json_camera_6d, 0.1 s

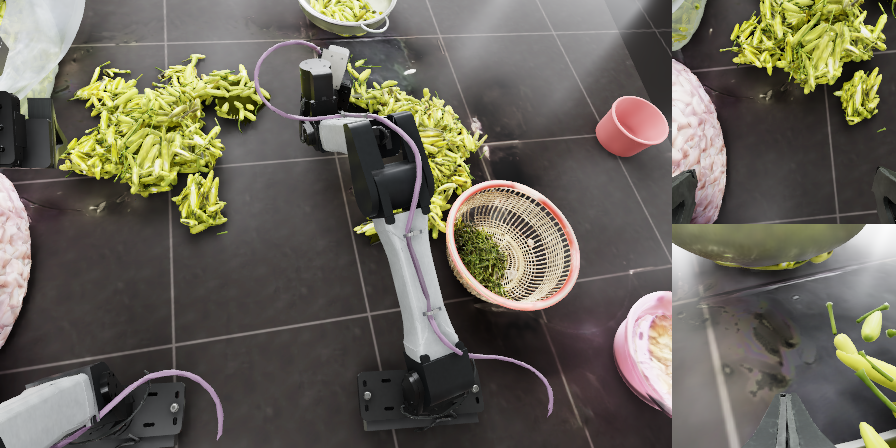R -9 -329 924, 16 -67 72, 97 24 1, 0. L -354 -88 445, -15 -4 99, 99 -3 15, 90. Camera 719, 13 -40 -91
{"right": {"position": [-0.009, -0.329, 0.924], "rotation": [0.181, -0.698, -0.693, 0.970, 0.244, 0.008], "gripper": 0.000}, "left": {"position": [-0.354, -0.088, 0.445], "rotation": [-0.027, -0.999, -0.044, 0.988, -0.033, 0.151], "gripper": 0.090}}

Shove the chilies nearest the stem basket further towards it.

{"right": {"position": [0.049, -0.323, 0.928], "rotation": [0.215, -0.682, -0.699, 0.945, 0.327, -0.029], "gripper": 0.000}, "left": {"position": [-0.354, -0.088, 0.445], "rotation": [-0.027, -0.999, -0.044, 0.988, -0.033, 0.151], "gripper": 0.090}}
